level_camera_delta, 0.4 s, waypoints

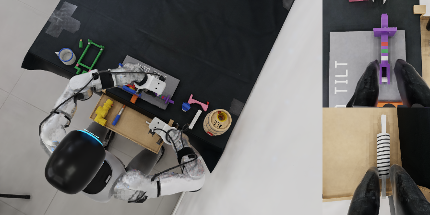R 0 1240 137, -40 87 28, 54 -2 84, 14. L -17 1154 279, 47 85 -23, -45 0 -90, 20. Camera 1220, 0 98 19, 100 0 0

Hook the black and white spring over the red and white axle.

R499476502500500502486 L500500500500500500501
